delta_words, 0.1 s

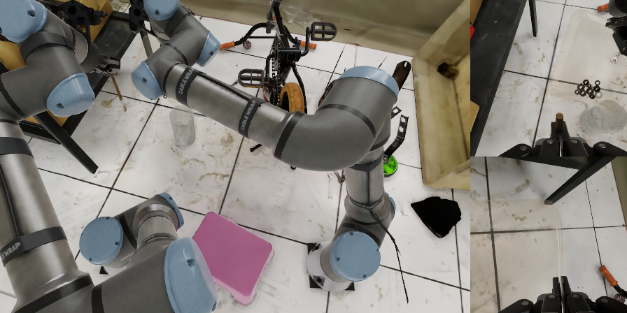R -197 648 750, -14 84 53, 35 -46 82, 5. L -327 569 556, 4 87 49, 100 -1 -6, 5. Camera 978, 2 88 47, 100 -2 0

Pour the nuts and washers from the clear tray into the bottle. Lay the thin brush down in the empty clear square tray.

R right 4 up 4 near 16 tipaway 7 ccw 1 tipleft 2 close 4 L right 0 close 5
